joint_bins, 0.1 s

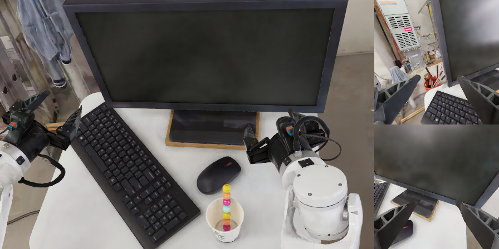R joints -89 -74 101 -110 -2 39 34, 544 -224 160, 87 32 -37, 36 -93 5, 84. L joints 93 -73 -94 -114 -3 27 -20, 535 217 214, 95 -25 -19, -29 -93 -22, 84. Camera 20 -226 869, 57 20 -80, 14 -98 -15

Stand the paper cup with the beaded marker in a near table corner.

131 136 126 130 130 133 137 253 131 129 131 124 128 131 125 255
